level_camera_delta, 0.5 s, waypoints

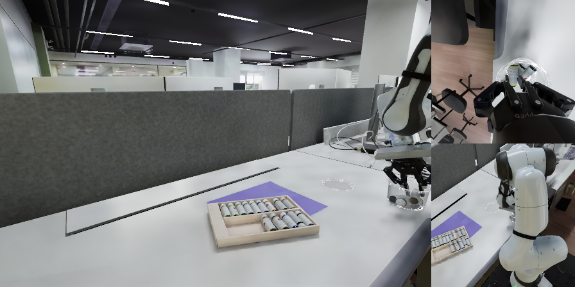R 651 332 647, 26 95 -16, -60 29 75, 31. Camera 383, -1 23 97, 100 3 0

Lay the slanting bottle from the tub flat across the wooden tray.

R501502502501500500497
